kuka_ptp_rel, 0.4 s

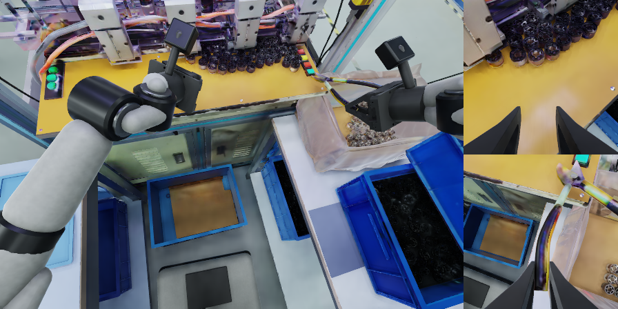R joints 1 66 21 -120 53 67 -23, 485 -371 298, 55 22 -81, 33 -94 -3, 13. L joints -27 9 -32 -94 27 50 3, 605 -42 277, 67 -45 -58, -57 -82 -3, 30. Camera 268 -40 652, 37 -14 -92, -16 -98 9

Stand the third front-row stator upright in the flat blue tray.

R: PTP_REL {A1 -1.94, A2 0.10, A3 -0.46, A4 6.11, A5 -0.46, A6 1.96, A7 1.02}
R: GRIP(0.0)
L: PTP_REL {A1 3.54, A2 -6.46, A3 2.46, A4 4.18, A5 -7.34, A6 -3.29, A7 0.17}
L: GRIP(30.8)
